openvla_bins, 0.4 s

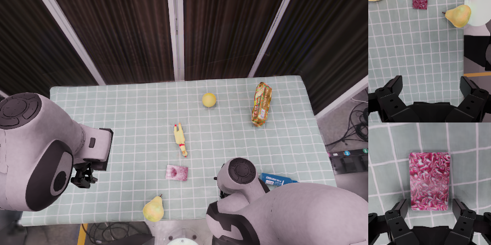R 151 247 870, 1 38 92, -9 92 -38, 68. L -244 114 628, 1 41 91, -6 91 -41, 85. Camera 915, -1 -38 -92

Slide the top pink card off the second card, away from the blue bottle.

133 131 108 114 127 128 203 128 128 128 128 128 128 255
